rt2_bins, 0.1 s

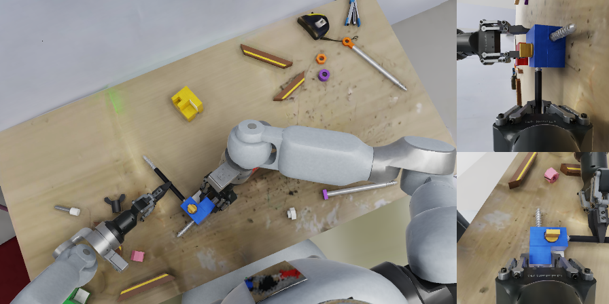R 279 42 42, -17 47 -87, 94 34 0, 36. L 372 111 41, 33 -91 -26, -10 24 -97, 12. Camera 145 41 1239, 20 -9 -98, -42 -91 0

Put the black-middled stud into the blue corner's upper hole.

0 128 128 128 128 128 128 255 127 127 127 128 129 128 255
